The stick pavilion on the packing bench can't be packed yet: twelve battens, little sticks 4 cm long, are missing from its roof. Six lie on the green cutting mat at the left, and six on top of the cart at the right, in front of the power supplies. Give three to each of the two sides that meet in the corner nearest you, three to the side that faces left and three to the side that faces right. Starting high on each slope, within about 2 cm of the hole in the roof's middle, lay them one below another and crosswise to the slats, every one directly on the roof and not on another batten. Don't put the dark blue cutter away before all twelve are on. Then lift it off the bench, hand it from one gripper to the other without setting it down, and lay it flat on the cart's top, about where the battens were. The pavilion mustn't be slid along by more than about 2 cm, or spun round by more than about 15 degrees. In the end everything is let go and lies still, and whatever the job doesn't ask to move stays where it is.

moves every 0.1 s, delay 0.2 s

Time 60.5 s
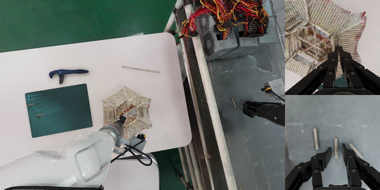C584 R618667251495598520597500526018e617546182 L491684228510599503457507410004e436563208

R501504498 L501502500
R501504498 L501502500
R501503498500500500495 L500501501501501500514
R501503498500500500495 L500501500501501500506
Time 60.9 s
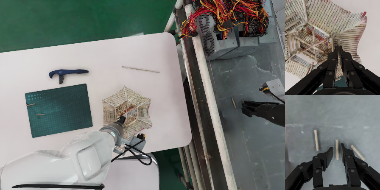C584 R618668251495598520597500526016e617546182 L491685228510599503457507410004e436564208

R502502498499500500495 L500500500
R501502498499499500495
R500502498499499500495
R500502499500500500495
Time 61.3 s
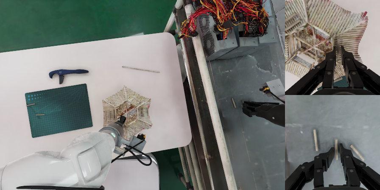C584 R618668251495598520597500526008e617547182 L492685228510599504456508411009e436564207

R500502499500500500495
R501502499
R501502498
R501502498
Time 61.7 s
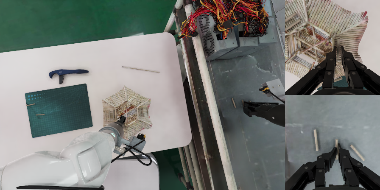C584 R618668251494598520596500526003e617547182 L492685228510599504456508411009e436564208

R500495498499499499509 L499494498
R500488498499497499500 L498488496499500500500
R495475499499489499500 L492478496497499501500
R492466498498483498500 L486471496496499502500
